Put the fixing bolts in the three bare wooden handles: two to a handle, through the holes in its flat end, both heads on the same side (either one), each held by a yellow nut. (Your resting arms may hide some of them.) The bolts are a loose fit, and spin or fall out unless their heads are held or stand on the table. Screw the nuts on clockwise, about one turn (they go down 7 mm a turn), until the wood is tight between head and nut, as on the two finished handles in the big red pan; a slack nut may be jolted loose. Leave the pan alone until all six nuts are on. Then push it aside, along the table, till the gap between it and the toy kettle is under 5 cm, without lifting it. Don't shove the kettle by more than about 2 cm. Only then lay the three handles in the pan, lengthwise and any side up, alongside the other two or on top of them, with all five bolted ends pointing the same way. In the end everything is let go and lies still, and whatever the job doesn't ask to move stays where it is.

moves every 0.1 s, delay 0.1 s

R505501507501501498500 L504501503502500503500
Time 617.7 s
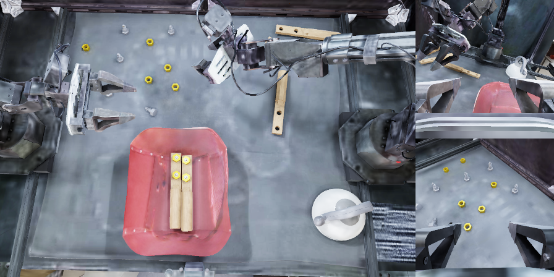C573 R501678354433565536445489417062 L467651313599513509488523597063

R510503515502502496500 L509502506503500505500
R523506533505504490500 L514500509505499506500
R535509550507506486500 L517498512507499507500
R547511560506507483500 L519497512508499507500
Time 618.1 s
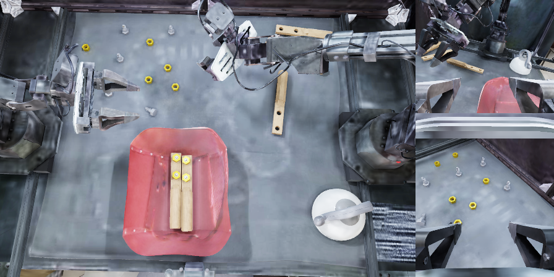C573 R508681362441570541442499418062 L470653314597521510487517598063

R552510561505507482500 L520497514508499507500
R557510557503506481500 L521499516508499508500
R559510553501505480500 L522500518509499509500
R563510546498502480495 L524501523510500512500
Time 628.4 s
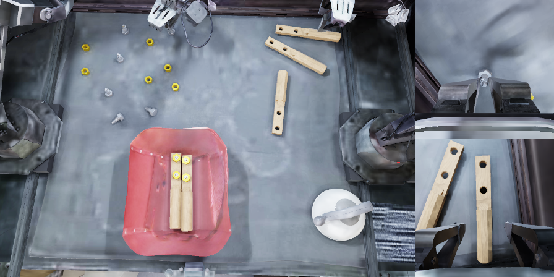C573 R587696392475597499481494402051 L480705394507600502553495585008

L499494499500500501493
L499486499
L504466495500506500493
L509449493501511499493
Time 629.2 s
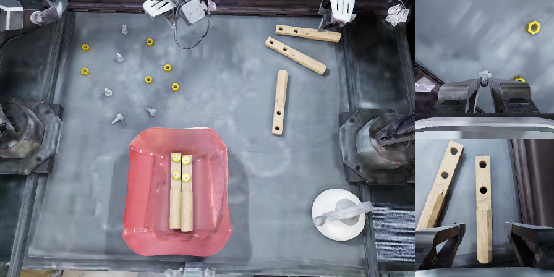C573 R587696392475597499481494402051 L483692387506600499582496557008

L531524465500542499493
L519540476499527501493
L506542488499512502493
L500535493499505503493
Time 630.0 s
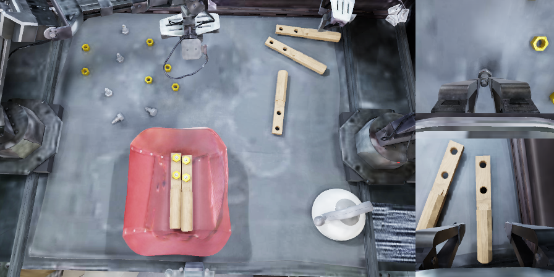C573 R587696392475597499481494402051 L493702376508600497599493510008

L499511494
L499510494
L499510494
L499510494
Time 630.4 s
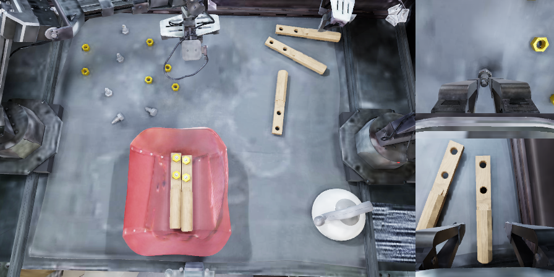C573 R587696392475597499481494402051 L493703376507600497599493510008

L499507495
L499505496
L499503498
L499502499
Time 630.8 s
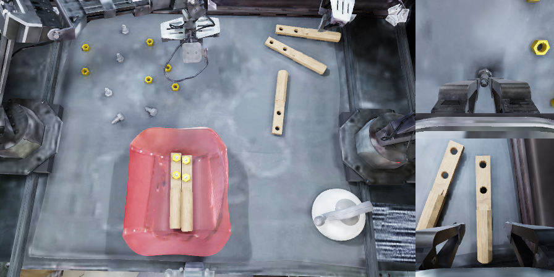C573 R587696392475597499481494402051 L493705375506600496599495509008

hold
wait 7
R500510500 L500500500500500500525
R500519500 L500501500500500500525
R501531497 L500500500500500500519
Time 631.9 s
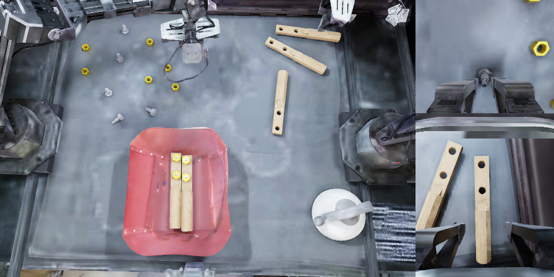C573 R587697393475597500481495402051 L493705375506600496599495509021

R501539495
R500533495 L500493499
R500524496 L500485500
R501517496 L496466500500493500500
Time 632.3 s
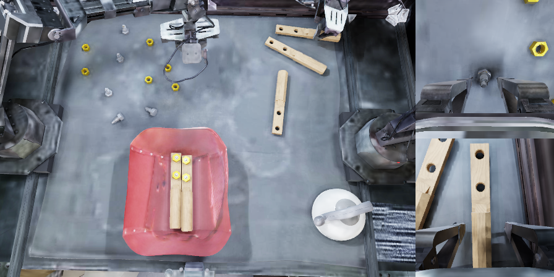C573 R587707393475597501481496402051 L492705375504600495599496509032

R501516495 L495446501501486498500
R501515494 L485449501503467497500
R501515495 L475462501503452497500
R501511495 L465480502503444498500
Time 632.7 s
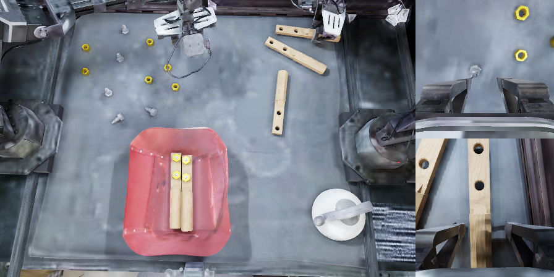C573 R587711393475597501481496402051 L488694372504600496594498535032

R501507495 L461487504502442498500
R501506495 L461490503502442498500
R501506494 L461491502502442499500
R501506494 L461492501502441499500
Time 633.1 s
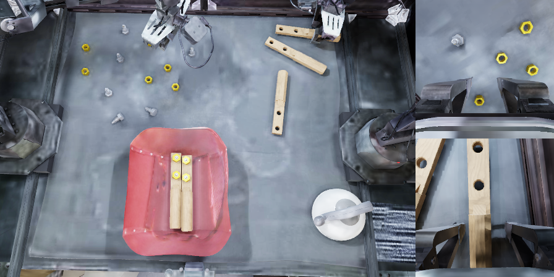C573 R587712393475597501481496402051 L478692372504600501547497588032

R501506495 L461493502502441499500
R501506495 L461493503502442499500
R501506495 L461494503502442499500
R501506494 L461494502502442499500
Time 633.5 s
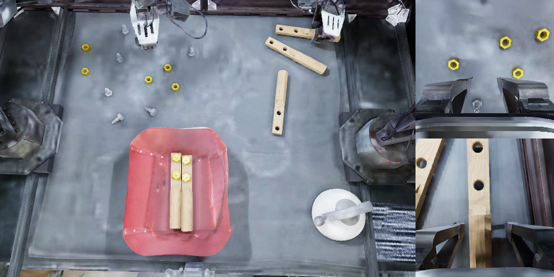C573 R587712393474597501481496402051 L466692372501600504475497597032

R501506495 L461495502502442499500
R501506495 L461497501502443500500
R501506495 L462499501502444500500
R501506495 L473505502502461499500
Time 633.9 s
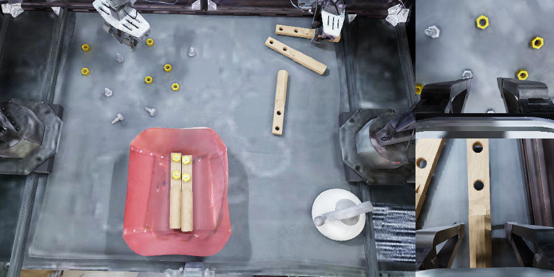C573 R587712393474597501480496402051 L453691373498600504417496555032

R501506495 L483511503501477499500
R501506495 L492508504501490500500
R501506495 L496503503501496500500
R501506495 L497501504
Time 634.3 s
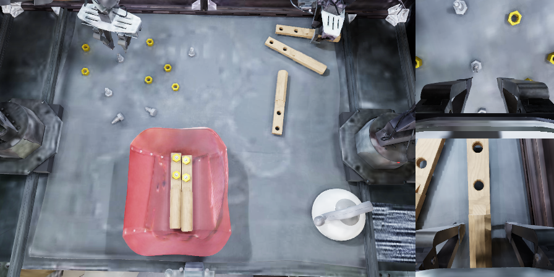C573 R587712393474597501480496402051 L447694374497600504405496531032

R501506495 L497501504
R501506495 L497500504
R501506495 L497500504
R501506495 L497500504
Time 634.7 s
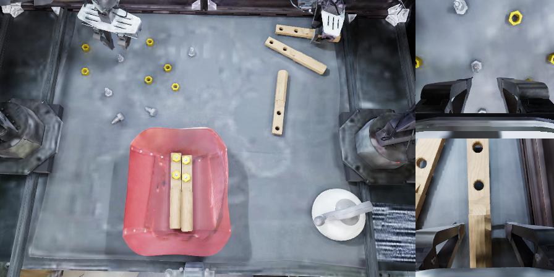C573 R587712393474597501480496402051 L447694374497600504405496531032

R501506495 L498500503
R501506495
R501506495
R501506494
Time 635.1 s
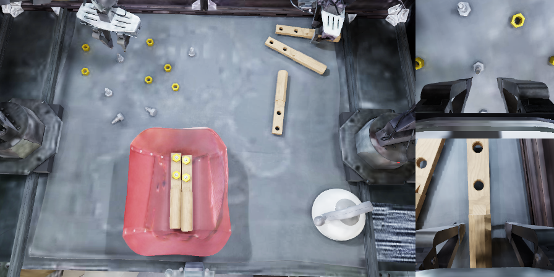C573 R587712393474597501480496402051 L447694375497600504405496530032

R501506495
R501506495
R501502495 L496505500
R501498494 L491510500
R501496493 L491522500
R500492493 L493531501
R499492496 L496531500
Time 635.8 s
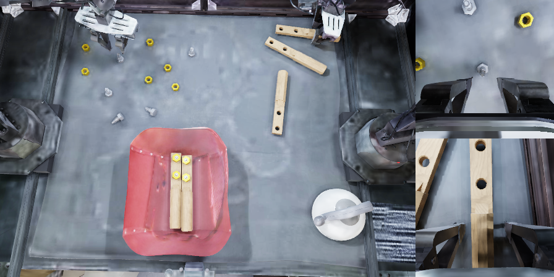C573 R587712392475597500481495402051 L444698375497600505404496529032

R499493498 L498526499
R499495499 L498516498
R499496499 L498508498
R499496499 L499504499
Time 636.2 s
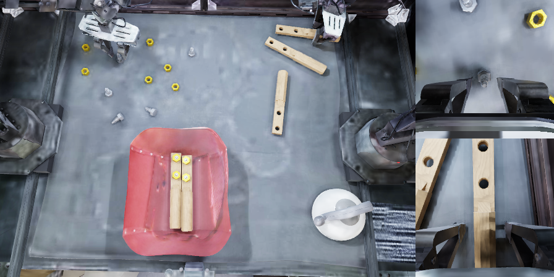C573 R587711392475597499481494402051 L444705375498600505404496528032

R499497499 L499504498
R499498498 L499504499
L499504499
L499502499
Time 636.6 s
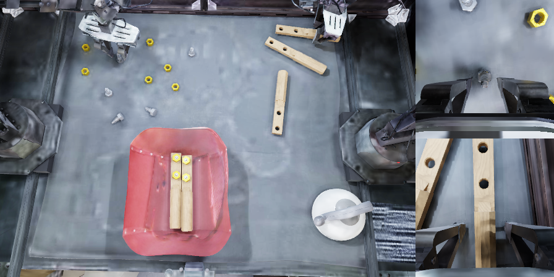C573 R587710391475597500481495402051 L444706375497600505404496529032

hold
hold
hold
hold
L500501499500500500468
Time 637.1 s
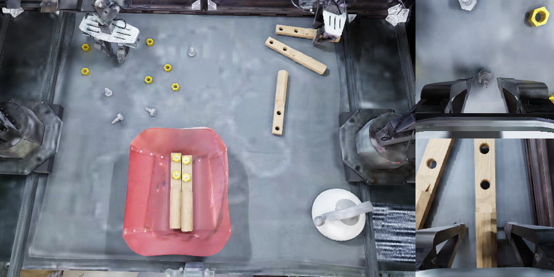C573 R587710391475597499481495402051 L444706375497600505405496529032

L500501500500499500468
L500500500500499500482
L500500500500500500492
L500500500500500500492
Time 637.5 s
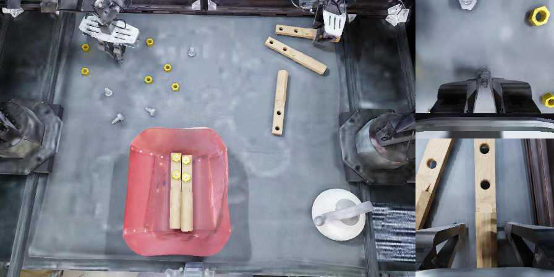C573 R587710391475597499481495402051 L444706375497600505405496529010

L500500500500500500492
L500493500
L500485500
L505465501500499499492
L511446504502498498492
L536452508503492498492
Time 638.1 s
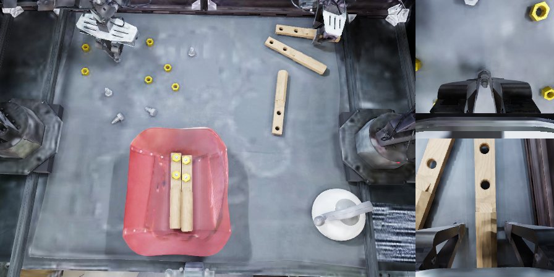C573 R587710391475597499481495402051 L443701374495600503404494529009

L559468508502487498492
L575484507502485498492
L578491507501484499492
L576500507501484499492
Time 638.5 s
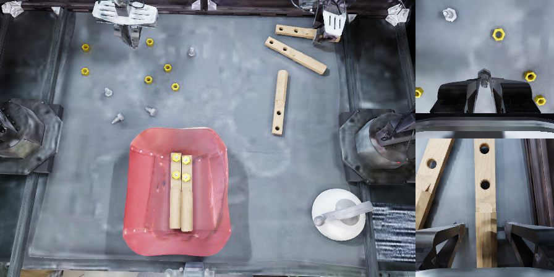C573 R587710391475597499481495402051 L460692377495600503401495510009

L575506507501485498492
L555521505502490498492
L537532502502494498492
L520527502501498498492
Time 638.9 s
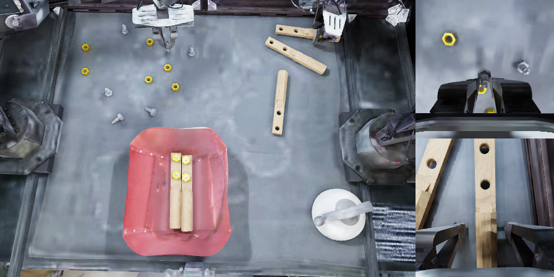C573 R587710391475597499481495402051 L480699379494600501400494493010

L512516502
L510504502502501498492
L508501501
L507498500
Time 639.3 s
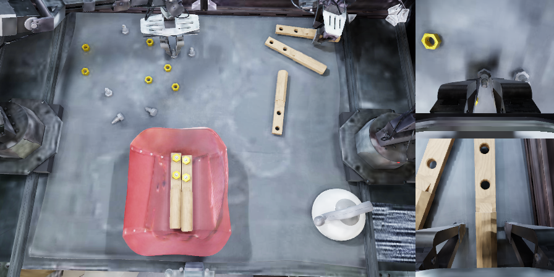C573 R587710391475597499481495402051 L483706379493600501401494491010

L507497500
L507497499
L506497499
L506497500
L506497500
L506497500
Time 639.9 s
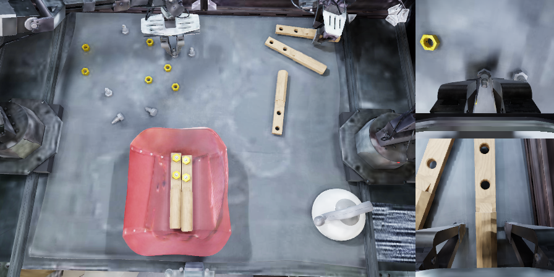C573 R587710391475597499481495402051 L483706379494600502401494491010

L504497499
L502498499
L502497499
L501497500
